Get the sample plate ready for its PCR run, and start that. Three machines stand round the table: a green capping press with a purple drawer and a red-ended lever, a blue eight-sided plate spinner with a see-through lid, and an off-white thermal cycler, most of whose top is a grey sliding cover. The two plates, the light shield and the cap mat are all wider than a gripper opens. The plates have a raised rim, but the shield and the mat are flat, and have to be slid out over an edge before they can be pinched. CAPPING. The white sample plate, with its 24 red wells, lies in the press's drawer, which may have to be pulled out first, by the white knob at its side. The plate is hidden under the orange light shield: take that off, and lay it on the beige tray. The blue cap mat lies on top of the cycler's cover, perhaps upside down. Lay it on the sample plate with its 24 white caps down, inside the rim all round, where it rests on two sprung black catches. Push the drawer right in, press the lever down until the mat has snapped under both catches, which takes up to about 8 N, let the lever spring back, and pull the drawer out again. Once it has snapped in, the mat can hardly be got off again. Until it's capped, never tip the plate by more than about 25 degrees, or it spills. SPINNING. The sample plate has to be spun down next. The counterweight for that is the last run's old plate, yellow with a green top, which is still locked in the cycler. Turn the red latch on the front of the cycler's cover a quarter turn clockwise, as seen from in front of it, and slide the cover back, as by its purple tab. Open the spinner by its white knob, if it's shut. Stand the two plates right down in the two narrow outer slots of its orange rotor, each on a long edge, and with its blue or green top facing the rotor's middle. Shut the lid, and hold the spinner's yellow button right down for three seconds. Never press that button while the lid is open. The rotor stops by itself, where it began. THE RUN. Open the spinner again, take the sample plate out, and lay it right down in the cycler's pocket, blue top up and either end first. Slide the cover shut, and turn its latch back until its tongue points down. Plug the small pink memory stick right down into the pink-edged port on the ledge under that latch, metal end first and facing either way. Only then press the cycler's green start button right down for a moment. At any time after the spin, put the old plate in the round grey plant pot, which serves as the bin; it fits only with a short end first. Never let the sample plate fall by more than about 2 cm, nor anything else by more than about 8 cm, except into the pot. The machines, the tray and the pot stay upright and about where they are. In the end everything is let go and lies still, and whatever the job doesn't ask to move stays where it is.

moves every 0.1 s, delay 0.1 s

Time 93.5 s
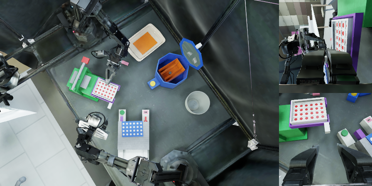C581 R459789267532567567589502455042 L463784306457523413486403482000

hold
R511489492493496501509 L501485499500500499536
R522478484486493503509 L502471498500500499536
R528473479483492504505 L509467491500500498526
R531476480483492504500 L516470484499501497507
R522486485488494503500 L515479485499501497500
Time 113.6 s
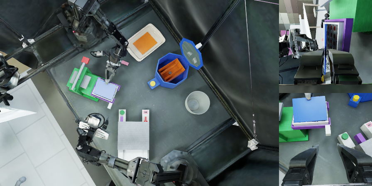C581 R459788267530563571592501460043 L462788307458533416487406470004

L499498498501501504497
L499498499501501503497
hold
L500498498500502500514
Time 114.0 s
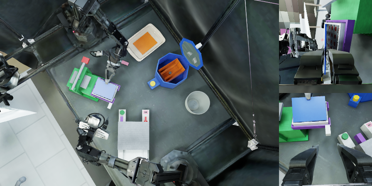C581 R459788267530563571592501460043 L462788307457532416491406468004

L499497497500502500507
L500497496499501499509
L500497497
L500497496499501499509
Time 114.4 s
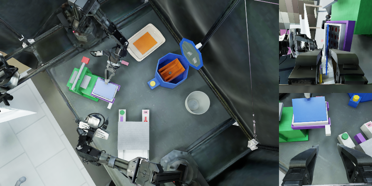C581 R459788267530563571592501460043 L462788307456532416491406468013

L500497496499501499507
L500496496
L500497497
L500497497
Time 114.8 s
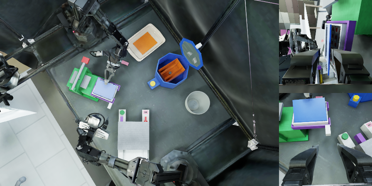C581 R459788267530563571592501460043 L462788307456532416491406468021

L500497497
L500497497
L501498498
L501499499
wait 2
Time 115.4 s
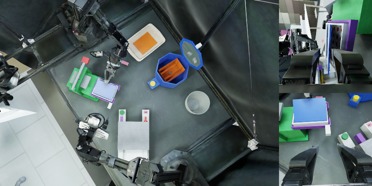C581 R459788267530563571592501460043 L462787306456532416490405469021

hold
L499500498
L498500496
L498500496505502496500
L498501498511504492500
L499502500513505490500
L500503500514505489500
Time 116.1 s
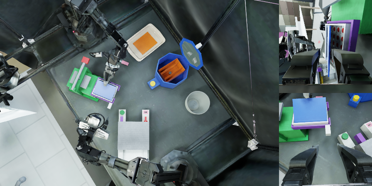C581 R459788267530563571592501460043 L461787305455540420485409462021

L500504500514505488500
L501504501514506488500
L501505501514506488500
L502504501513506488500
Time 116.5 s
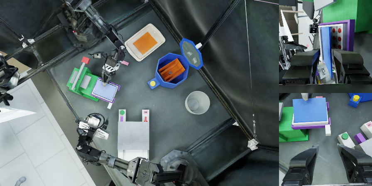C581 R459788267530563571592501460043 L460788305457559432471419449021

L502504500513505488500
L502504501513506488500
L502504500513506488500
L503505500514506487500
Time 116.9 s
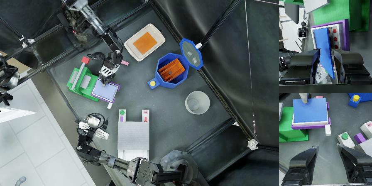C581 R459788267530563571592501460043 L459789305461574445458433439021

L503504500509504491500
L503501499503503495500
L505500502
L505500504
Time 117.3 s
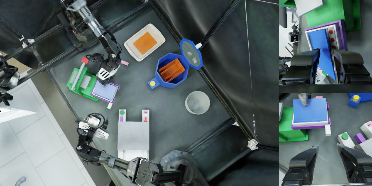C581 R459788267530563571592501460043 L459790305465582455450443435021

L506500506
L507501508
L508500510
L507501512
